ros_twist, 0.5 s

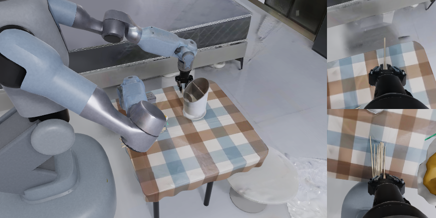R 318 -24 12, 0 0 -100, 13 -99 0, 12. L 650 221 14, 6 16 -99, 96 -28 1, 19. Camera 121 -862 977, 26 69 -67, 93 -36 0

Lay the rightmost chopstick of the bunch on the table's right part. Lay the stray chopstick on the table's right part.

right_twist: {linear: {x: -0.001, y: 0.000, z: -0.001}, angular: {x: 0.00, y: 0.00, z: 0.00}}
right_gripper: {position: 0.012}
left_twist: {linear: {x: -0.002, y: 0.002, z: 0.000}, angular: {x: -0.02, y: -0.06, z: 0.00}}
left_gripper: {position: 0.018}
